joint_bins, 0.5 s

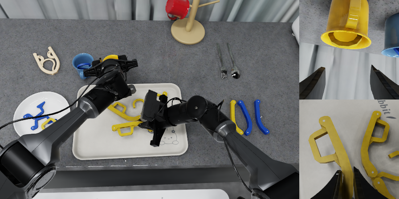R joints 27 86 -57 47 46 -77, 274 -46 67, 14 66 -74, 97 -24 -3, 12. L joints -42 114 -99 44 52 106, 475 59 124, 80 11 -58, -18 98 -6, 57. Camera 12 -16 745, 45 -7 -89, -5 -100 6

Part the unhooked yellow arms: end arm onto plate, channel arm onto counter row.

128 128 128 128 128 128 0 138 102 146 60 122 128 54
